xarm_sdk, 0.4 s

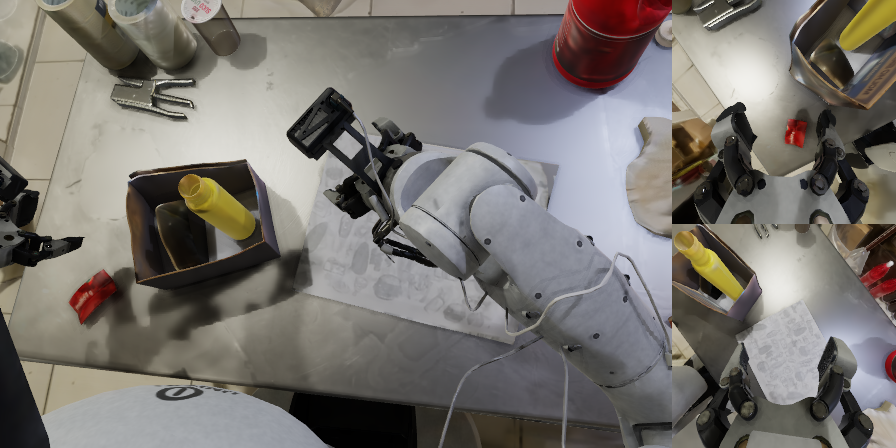R 407 -87 233, 46 54 -71, 78 -62 3, 101. L 336 373 168, 50 -29 -81, -55 -83 -5, 86. Camera 158 -195 863, 26 19 -95, 8 -98 -18
right.set_servo_cartesian([407.2, -86.9, 233.4, 177.5, -44.9, 53.3])
right.set_gripper_position(713)
left.set_servo_cartesian([336.2, 373.4, 168.4, -176.8, -35.5, -35.4])
left.set_gripper_position(608)

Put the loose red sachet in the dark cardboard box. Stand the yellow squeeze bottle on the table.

right.set_servo_cartesian([396.8, -23.3, 226.0, 178.2, -43.3, 61.4])
right.set_gripper_position(705)
left.set_servo_cartesian([307.4, 382.7, 134.1, -177.7, -30.5, -38.6])
left.set_gripper_position(604)
